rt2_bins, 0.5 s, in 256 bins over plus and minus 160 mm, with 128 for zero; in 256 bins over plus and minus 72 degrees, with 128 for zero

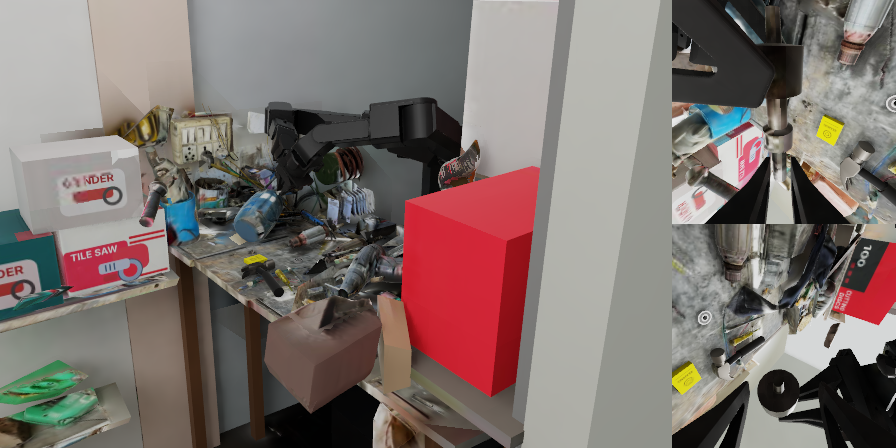R 462 -5 208, 22 87 -45, -13 48 87, 54. L 530 24 207, 17 -62 -77, -20 74 -64, 15. Camera 1378 1548 740, -53 -78 -34, -83 56 0

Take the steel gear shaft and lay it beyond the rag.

0 123 98 139 122 131 127 114 130 133 134 128 128 128 255
